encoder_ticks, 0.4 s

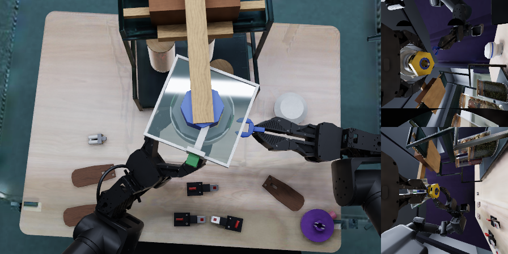R joints -13 -31 40 -59 123 41 -78, 360 -80 252, 6 95 31, -100 7 -1, 9. L joints 9 27 -35 -80 -150 58 26, 363 50 267, 58 -68 45, 77 64 -2, 84. Camera 167 53 1206, 20 1 -98, 6 -100 0
1898,1697,2501,1373,3446,2515,1157,9,2149,2353,1645,1135,342,2708,2344,84

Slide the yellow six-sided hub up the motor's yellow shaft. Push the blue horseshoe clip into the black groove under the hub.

1898,1697,2501,1373,3446,2515,1157,0,2111,2356,1619,1178,416,2724,2437,69
